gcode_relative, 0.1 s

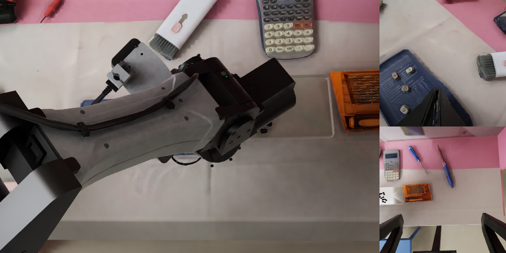R 278 -359 303, 48 1 -87, -1 -100 -2, 98. L 312 79 34, 49 47 -73, 75 -66 7, 7. Camera -6 -1 835, 34 3 -94, 1 -100 -3

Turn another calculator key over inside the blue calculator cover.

T2 G91 G1 X-2.1 Y0.8 Z-0.5 A-2.7 B2.2 C-6.3 S0.4
